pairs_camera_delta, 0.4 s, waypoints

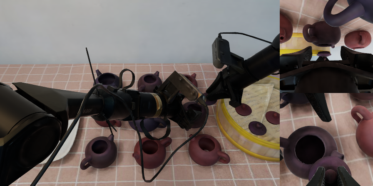R 193 3 626, -54 45 71, 16 -77 61, 12. L 132 36 627, 74 5 67, -50 -63 59, 64. Camera 554, -1 -69 -73

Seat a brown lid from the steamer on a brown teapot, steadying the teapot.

R: position x=-7 y=+2 z=-1 rotation rx=+0.9 ry=-0.3 rz=+0.6 grip=-5 | L: position x=+0 y=+0 z=+0 grip=-1
